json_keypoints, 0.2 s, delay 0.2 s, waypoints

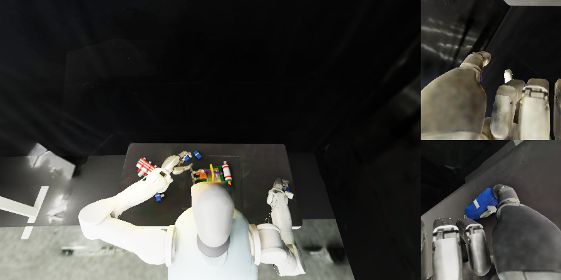R 383 -516 25, 18 -85 -50, -98 -20 0, 57, tips -44 -62 206, -40 -130 205, -18 -76 102, 2 -77 94, 20 -85 82. L 452 113 294, 22 -86 -45, 97 17 16, 38, tips -49 76 197, -48 123 198, -20 77 100, 0 79 94, 18 86 83. Camera -91 25 1366, 54 -2 -84, -2 -100 1
{"right": {"points": [362.1, -414.7, 85.4, 420.7, -508.6, 25.2, 345.7, -524.3, 25.4], "thumb": [-43.8, -62.1, 205.7], "index": [-40.4, -130.1, 205.1], "middle": [-17.6, -75.6, 101.6], "ring": [2.5, -77.4, 93.8], "little": [20.0, -85.0, 82.0]}, "left": {"points": [425.5, 216.6, 347.8, 480.2, 117.7, 298.2, 423.6, 108.0, 289.1], "thumb": [-49.2, 76.3, 197.0], "index": [-47.5, 123.1, 197.6], "middle": [-20.4, 77.3, 100.2], "ring": [-0.4, 79.2, 94.0], "little": [17.9, 85.9, 82.7]}}

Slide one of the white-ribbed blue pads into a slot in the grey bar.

{"right": {"points": [358.3, -393.6, 118.9, 402.3, -493.3, 66.1, 370.8, -501.9, 66.2], "ring": [2.4, -77.5, 93.7]}, "left": {"points": [425.6, 217.2, 347.6, 481.0, 118.2, 298.2, 422.5, 108.2, 289.1], "thumb": [-49.0, 76.7, 196.9], "index": [-47.3, 122.6, 197.5], "middle": [-20.5, 77.4, 100.0], "ring": [-0.5, 79.2, 93.9]}}
